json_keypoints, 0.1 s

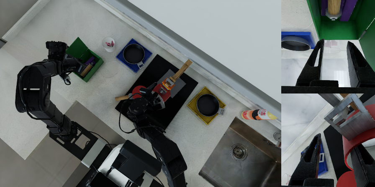R 404 68 157, 94 -8 -34, -30 -67 -68, 39. L 308 469 115, 50 -3 -87, 7 100 1, 30. Camera 235 47 900, 14 9 -99, 56 -83 0
{"right": {"points": [291.2, 77.3, 197.3, 412.6, 87.7, 176.9, 394.9, 48.4, 136.7]}, "left": {"points": [248.2, 472.5, 219.6, 309.5, 493.9, 115.7, 306.0, 444.1, 115.3]}}

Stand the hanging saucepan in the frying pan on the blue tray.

{"right": {"points": [291.2, 77.4, 197.3, 412.8, 88.2, 177.2, 394.6, 47.9, 136.2]}, "left": {"points": [248.3, 472.5, 219.8, 309.5, 493.6, 115.8, 306.1, 444.5, 115.5]}}
